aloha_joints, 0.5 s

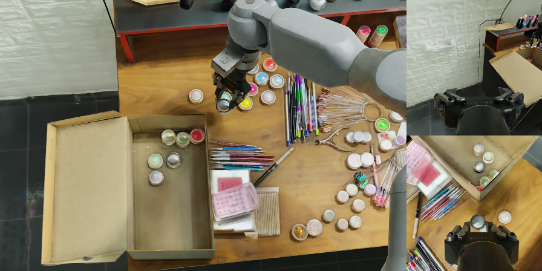R joints -152 -74 87 61 33 5 -66, 544 -74 69, -15 19 -97, 81 59 -1, 35. L joints 135 -41 -113 -91 -39 22 75, 296 595 266, 72 -37 -59, -46 -89 -1, 102. Camera 94 63 1201, 32 -6 -95, -18 -98 0
[2.357, -0.716, -1.965, -1.593, -0.676, 0.392, 1.315, 1.00, -2.645, -1.292, 1.513, 1.064, 0.584, 0.087, -1.156, 0.34]

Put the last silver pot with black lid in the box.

[2.357, -0.716, -1.965, -1.593, -0.676, 0.392, 1.315, 1.00, -2.542, -1.253, 1.540, 1.158, 0.618, 0.033, -1.210, 0.27]
